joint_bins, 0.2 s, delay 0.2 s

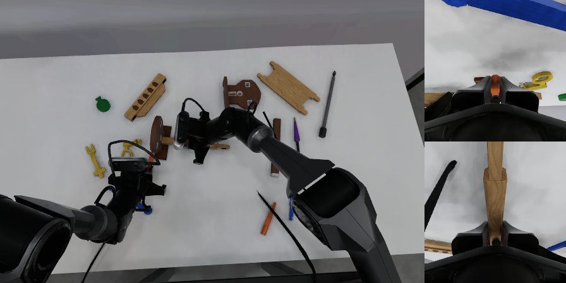R joints 26 151 -109 44 40 -82, 421 80 30, 8 55 -83, -99 14 0, 18. L joints -23 125 -29 -10 -45 2, 343 192 34, 66 -16 -73, 23 97 0, 12. Camera 177 18 774, 31 -1 -95, -3 -100 0

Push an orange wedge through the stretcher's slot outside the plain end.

128 128 128 128 128 128 7 126 128 123 123 132 129 0
